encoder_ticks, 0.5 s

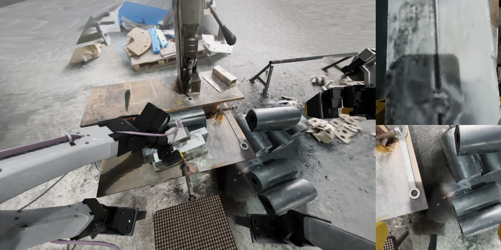R joints -12 76 98 -83 -6 -12, 277 -349 319, 51 2 -86, 3 -100 0, 94. L joints -35 83 51 -29 19 27, 252 69 104, 21 -53 -82, -93 -38 1, 75. Camera 45 16 560, 57 3 -82, 4 -100 0
1915,2914,3168,1105,1978,1915,94,1647,2996,2633,1724,2261,2360,75

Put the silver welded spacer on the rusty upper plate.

1915,2914,3168,1105,1978,1915,94,1652,2980,2656,1718,2271,2362,34
